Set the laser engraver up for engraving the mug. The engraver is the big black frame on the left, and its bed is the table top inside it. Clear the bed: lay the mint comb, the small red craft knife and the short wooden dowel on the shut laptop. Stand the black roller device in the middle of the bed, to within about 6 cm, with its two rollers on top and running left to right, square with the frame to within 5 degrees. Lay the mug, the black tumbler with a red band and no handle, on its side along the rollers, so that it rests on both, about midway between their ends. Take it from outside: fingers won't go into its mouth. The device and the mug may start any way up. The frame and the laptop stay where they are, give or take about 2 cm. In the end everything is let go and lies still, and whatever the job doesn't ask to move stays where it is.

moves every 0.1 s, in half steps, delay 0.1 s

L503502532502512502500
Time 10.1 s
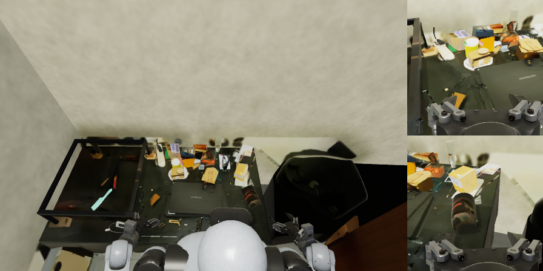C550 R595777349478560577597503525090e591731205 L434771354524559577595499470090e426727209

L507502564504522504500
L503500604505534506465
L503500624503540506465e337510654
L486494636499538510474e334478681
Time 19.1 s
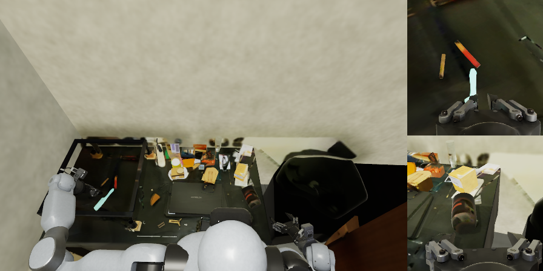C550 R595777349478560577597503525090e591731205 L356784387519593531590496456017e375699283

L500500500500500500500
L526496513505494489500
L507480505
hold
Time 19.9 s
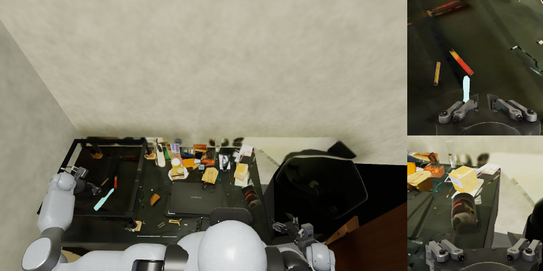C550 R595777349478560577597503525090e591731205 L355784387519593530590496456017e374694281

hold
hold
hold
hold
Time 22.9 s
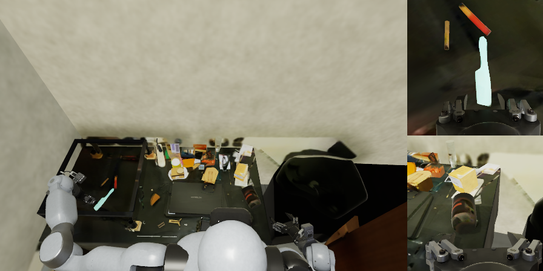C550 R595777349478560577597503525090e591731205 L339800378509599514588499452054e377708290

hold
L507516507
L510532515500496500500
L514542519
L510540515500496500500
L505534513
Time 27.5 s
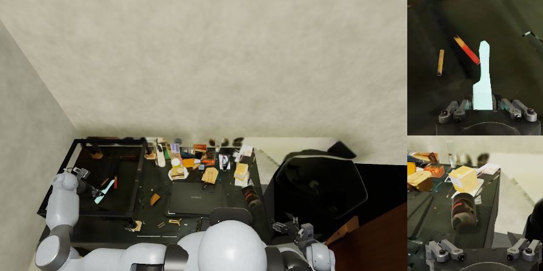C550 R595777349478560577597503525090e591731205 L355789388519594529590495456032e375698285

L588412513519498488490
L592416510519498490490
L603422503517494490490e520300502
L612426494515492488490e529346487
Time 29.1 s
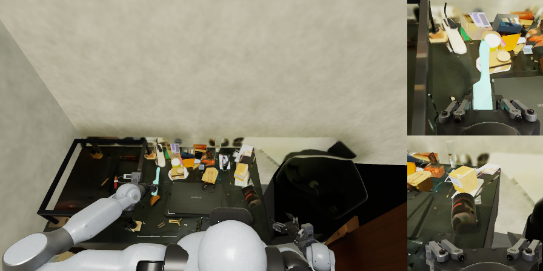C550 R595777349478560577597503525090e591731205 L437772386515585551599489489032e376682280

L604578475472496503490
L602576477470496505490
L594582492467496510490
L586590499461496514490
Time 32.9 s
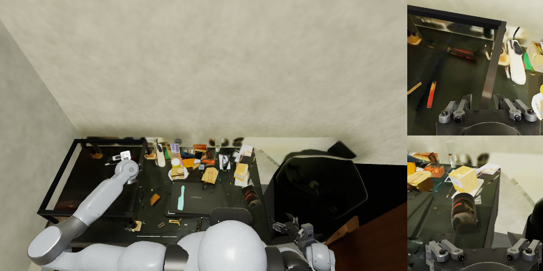C550 R595777349478560577597503525090e591731205 L397761412484582554595499530038e374692289

L380570503498492500500
L392590491492496499500
L400596490490500499500
L406604486488504497500
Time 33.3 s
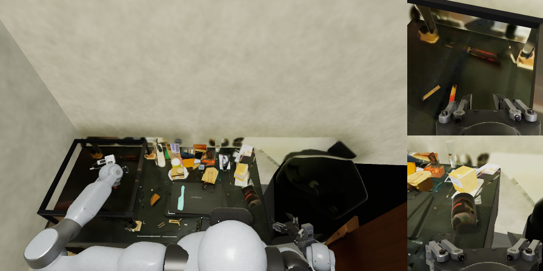C550 R595777349478560577597503525090e591731205 L375776413484584553595499531037e374692287

L410608481486504498500
L419592480486504498500
L440578482483506496500
L457554489487504495500
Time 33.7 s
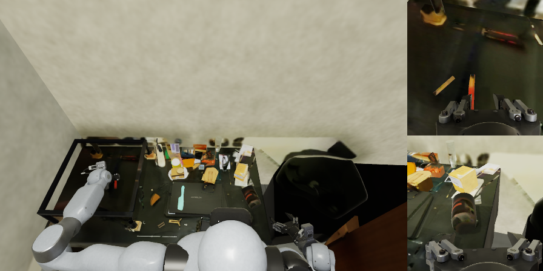C550 R595777349478560577597503525090e591731205 L361794410489589545597499526037e375695291

L469538493490502497500
L482520498494502499500
L490512499496502498500
L496506498
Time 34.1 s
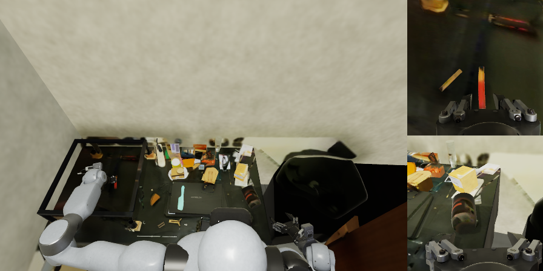C550 R595777349478560577597503525090e591731205 L357800409491591541597498524037e376697295

hold
hold
L504502500
L504502500
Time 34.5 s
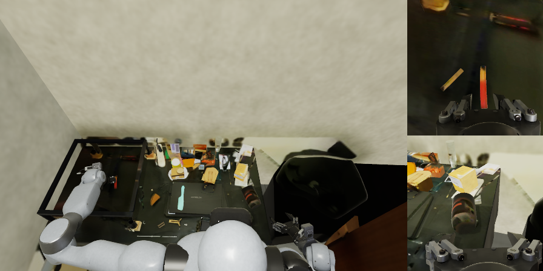C550 R595777349478560577597503525090e591731205 L357800409492591540597498524037e376697296

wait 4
L499516506
L498530514
L496548519
L492556519
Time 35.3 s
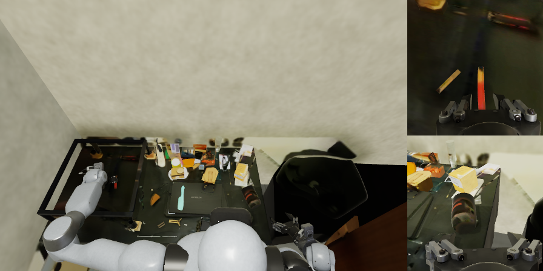C550 R595777349478560577597503525090e591731205 L357805412492591541597498524037e378700300

L490552515
L489540513
L489526509
L492520505e506496519
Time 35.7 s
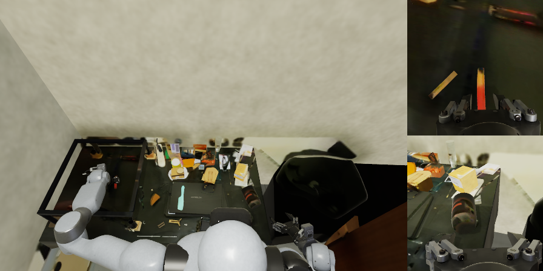C550 R595777349478560577597503525090e591731205 L356813415492591540597498524037e380704305

L494512501e504490516
L492504501
L496500502500500502462
L498500502500500502462
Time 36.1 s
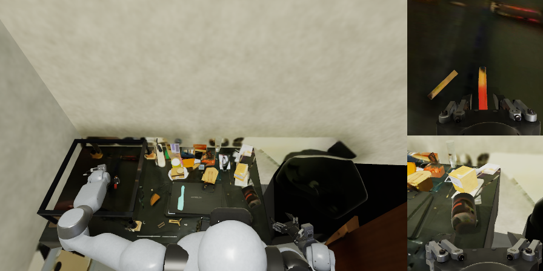C550 R595777349478560577597503525090e591731205 L356815415491591540597499524026e381703307

L498498504500500500474
L498498502502500500487
L498498500502500500487
L498502496500500500487
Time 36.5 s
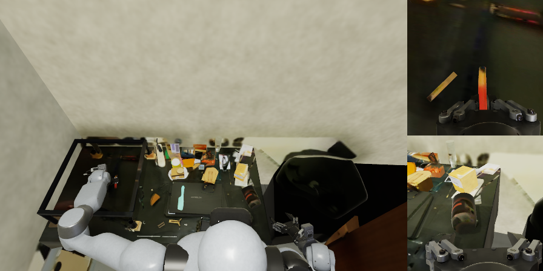C550 R595777349478560577597503525090e591731205 L356815416492591541597498524013e381703307

L498486498
L498472498
L498448504
L501436506
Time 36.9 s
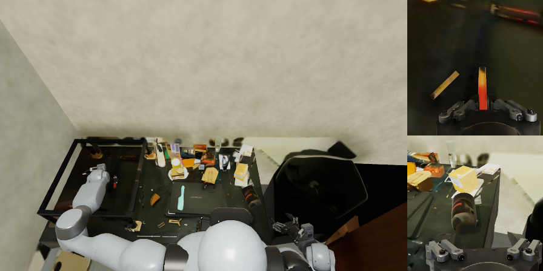C550 R595777349478560577597503525090e591731205 L355810415491592539597499524013e380701306

L503456508
L503482508
L502498502
hold
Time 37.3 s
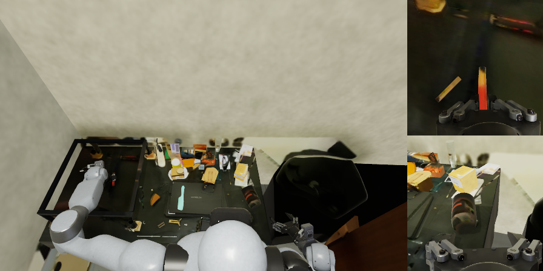C550 R595777349478560577597503525090e591731205 L355805415491591540597499524013e378698303

hold
L517470506506498501490
L530440513510498503490
L557408522517498504490
L575392528521496504490
L595390526520498502490
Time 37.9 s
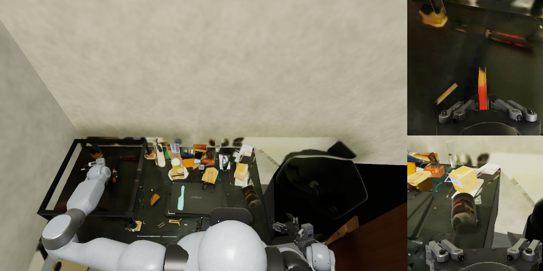C550 R595777349478560577597503525090e591731205 L363790418486587548596500528013e376695297

L599392522518500502490
L600396515516502500490
L602396511514502501490
L607408503508504501490
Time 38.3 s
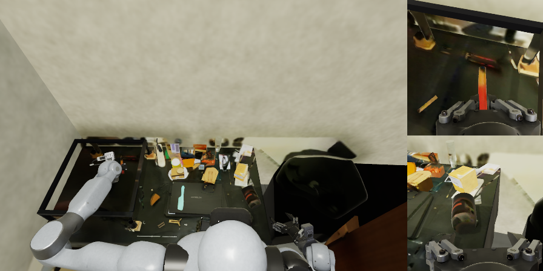C550 R595777349478560577597503525090e591731205 L381769420484581556595498530013e375691292

L618416495504508500490
L627452484500510500490
L637482479498512500490
L640520469494514499490
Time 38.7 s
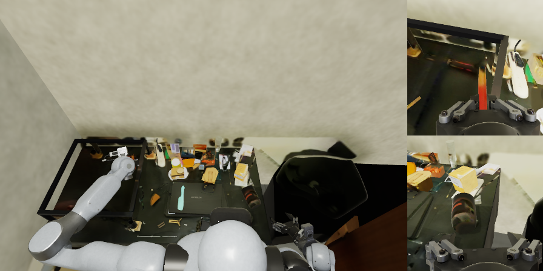C550 R595777349478560577597503525090e591731205 L405759417486581557597499525013e375691295

L633534466492514499490
L626552456490514499490
L624556453490514499490
L617562449490512499490e518546540
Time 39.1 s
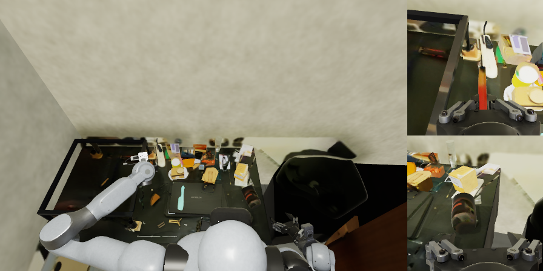C550 R595777349478560577597503525090e591731205 L430768410491584553599500517013e378696303

L617562449490514497490e523552542
L617564445490512497490
L611562446492512497490
L612570442490514497490
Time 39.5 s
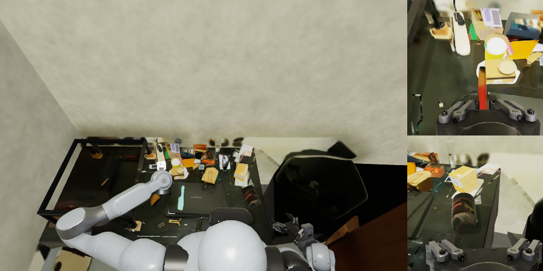C550 R595777349478560577597503525090e591731205 L453780400497587549600499508013e383705311

L604572441490512499490
L604576441490510499490
L600580441490510499490
L572578456492508499490
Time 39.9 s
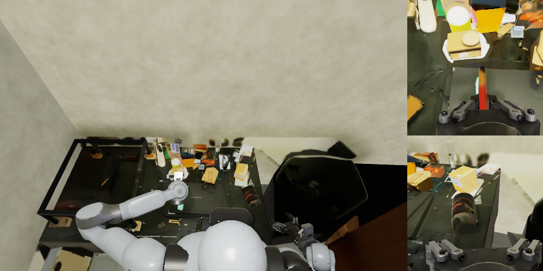C550 R595777349478560577597503525090e591731205 L473794390501590543600498501013e391715319

L543572469494506501490
L516554484
L507540491
L500524498
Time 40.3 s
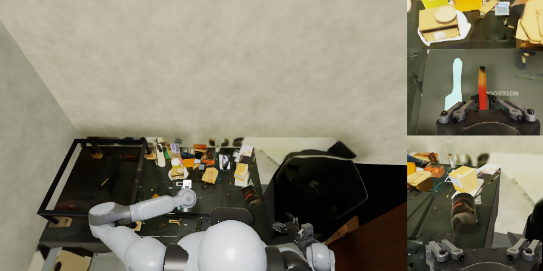C550 R595777349478560577597503525090e591731205 L479805386502591541600499498013e396721323

L500516496
L502508498500500500523
L502504498500498500523
L502502498500500500519
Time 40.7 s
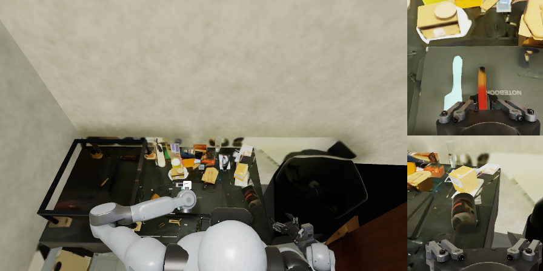C550 R595777349478560577597503525090e591731205 L479806386501591541600499499030e396722322

L502502498500500500505
L502502498
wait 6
L500478500
L498454500
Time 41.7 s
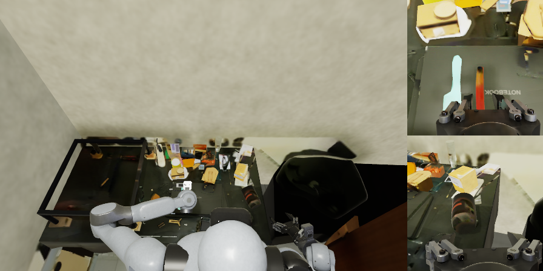C550 R595777349478560577597503525090e591731205 L479806385501591540600499499034e395721322

L470422523508500497500
L440406541514500497500
L413408550516498498500
L407416552516498500500
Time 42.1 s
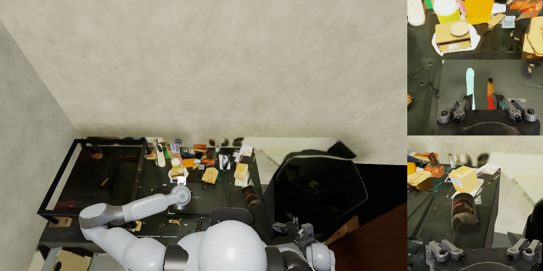C550 R595777349478560577597503525090e591731205 L469790390503589546600498498034e388712316

L395424551514498501500
L393428552516496500500
L387430550516494500500
L388434544514496501500
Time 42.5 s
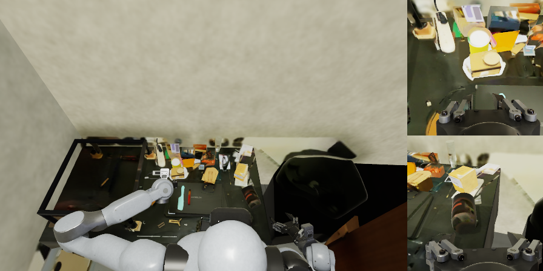C550 R595777349478560577597503525090e591731205 L449777399502584555600498499034e379700302

L380436545514496501500
L378440541514496501500
L371446536512496501500
L371452532512496499500
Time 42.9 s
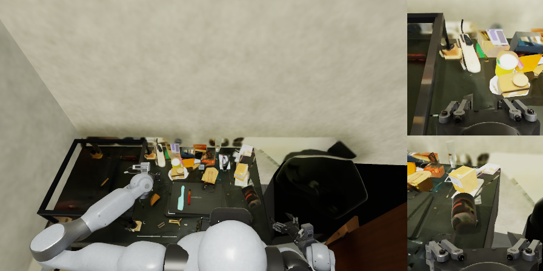C550 R595777349478560577597503525090e591731205 L426766407502578562600497500034e374690288

L364468529510494499500
L360482523508496499500
L359504517
L356524507
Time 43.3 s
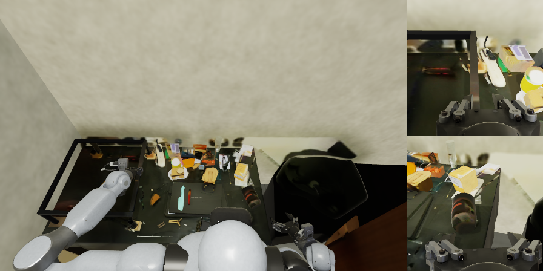C550 R595777349478560577597503525090e591731205 L401762412503574567600496500034e373684279

L363542500496498500500
L365550498496500500500
L367560494494500501500
L372568491492500501500
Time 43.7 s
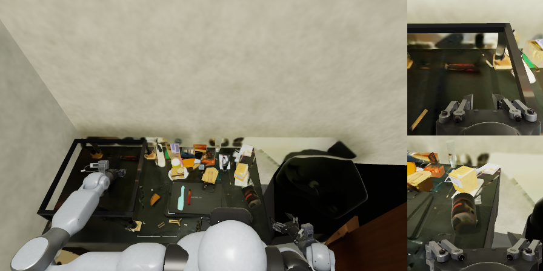C550 R595777349478560577597503525090e591731205 L376771412505576565600496498034e373684278

L376572489492502503500
L376574485492502503500
L379578483490502503500
L381580482490504505500e508564541
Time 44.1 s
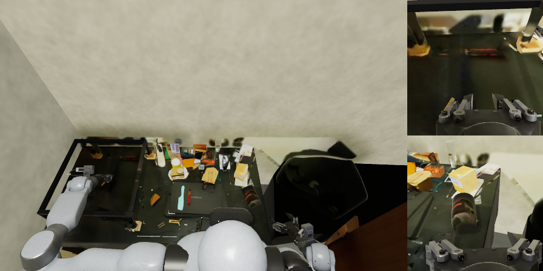C550 R595777349478560577597503525090e591731205 L354786410506579560600497494034e374690285

L404570486492504503500e512566539
L420564488494500501500
L443544494
L464528498498500502500
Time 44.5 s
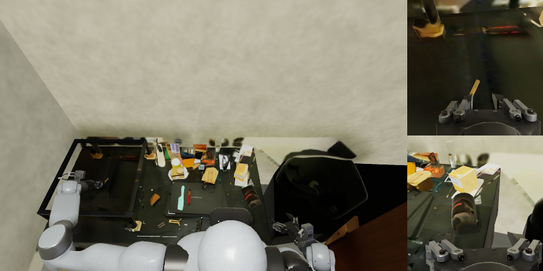C550 R595777349478560577597503525090e591731205 L340800408506582556600498491034e376700293

L478514500
L486508501
L494500503
hold
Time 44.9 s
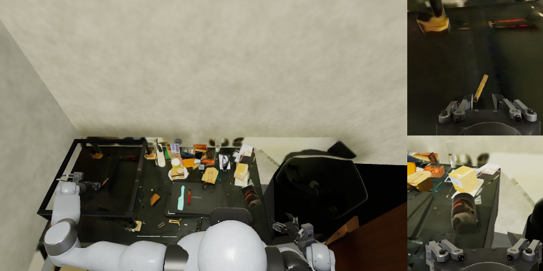C550 R595777349478560577597503525090e591731205 L337802408506583556600499491034e377703295

L498496502
L498496502
L500496502
hold
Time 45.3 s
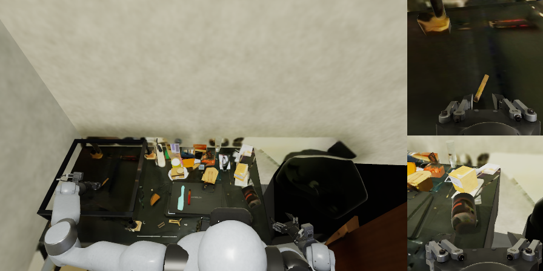C550 R595777349478560577597503525090e591731205 L337802408506583556600499491034e377703295

hold
hold
hold
L499512508
L500526518
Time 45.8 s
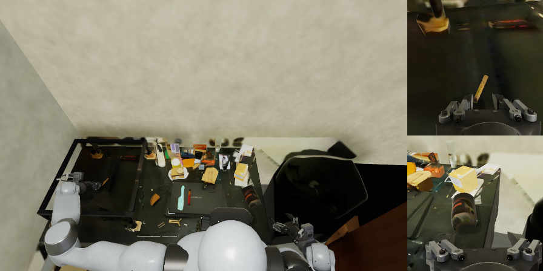C550 R595777349478560577597503525090e591731205 L336802408506583556600499491034e378704297

L507544531
L506550536
L501544530
L496534523
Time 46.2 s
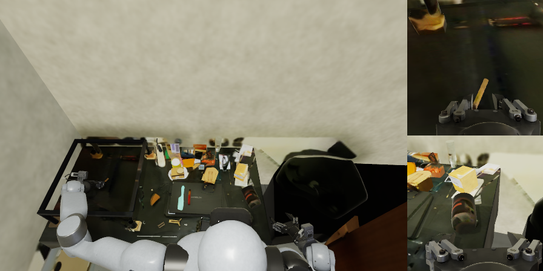C550 R595777349478560577597503525090e591731205 L339811415507583556599499490034e382711305

L496522515
L499516510
L499510506
L498508504
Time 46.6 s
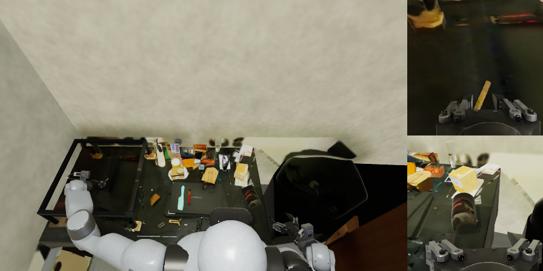C550 R595777349478560577597503525090e591731205 L338815417506583556600499491034e386714310

L500504502500502500465
L502502500500502500465
L500502500500500500476
L502502500500500500491
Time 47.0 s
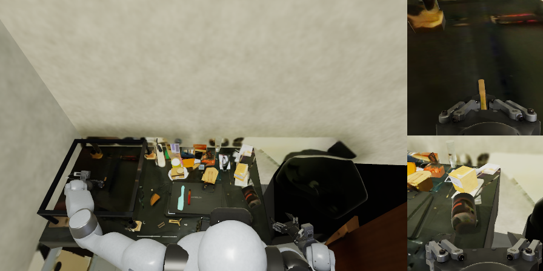C550 R595777349478560577597503525090e591731205 L338815417507583556600499490009e386715311

L500502500500500500491
L502502500500500500491
L500486498
L502470498
L496450500
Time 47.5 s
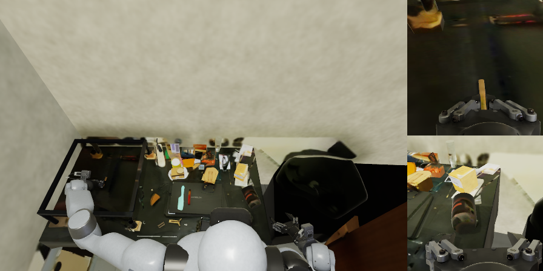C550 R595777349478560577597503525090e591731205 L338812417506583556600499490009e385713310

L500442502
L503458506
L503482506
L504498504
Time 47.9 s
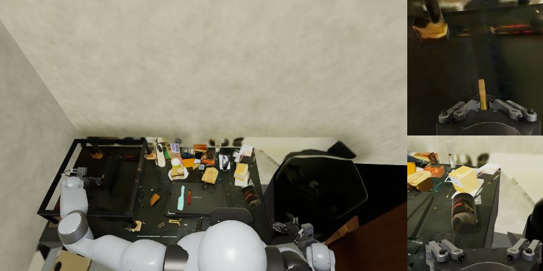C550 R595777349478560577597503525090e591731205 L338805417506583556600499490009e382709306

hold
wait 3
L518472502500508498491
L536446502498516498491
L561416504498524498491
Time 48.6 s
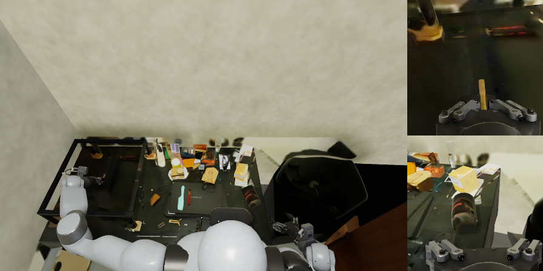C550 R595777349478560577597503525090e591731205 L341800417510583555599498485009e380706304

L585406503498530496491
L603406505499532494491
L607412503502530496491
L610418498502530496491
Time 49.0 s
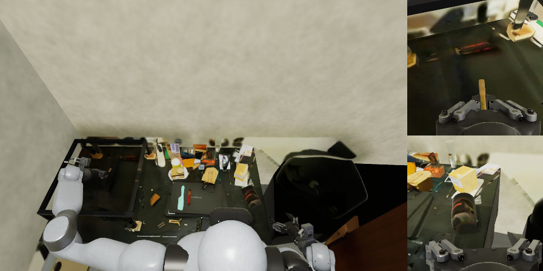C550 R595777349478560577597503525090e591731205 L359782418523583550594495466009e377698298

L614420496502530496491
L618426495502530496491
L620430493502530498491
L624442489504530498491
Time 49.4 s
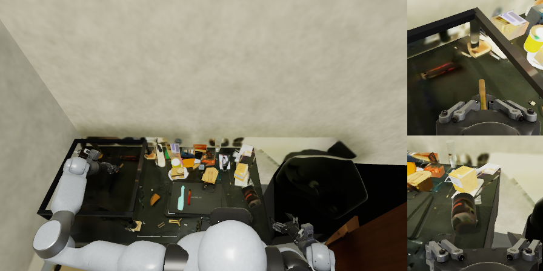C550 R595777349478560577597503525090e591731205 L382768416535583545585493447009e375693294

L627450486504532498491
L631472480502534498491e500508500
L635482480502534498491
L638504473498532500491
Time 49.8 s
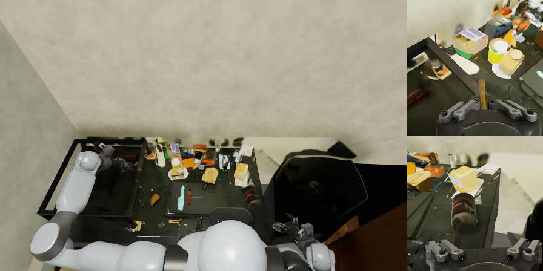C550 R595777349478560577597503525090e591731205 L408761413545581537571493429009e375693294

L638516471498532502491
L635528468498532500491
L631536466496530502491
L627546462496530502491
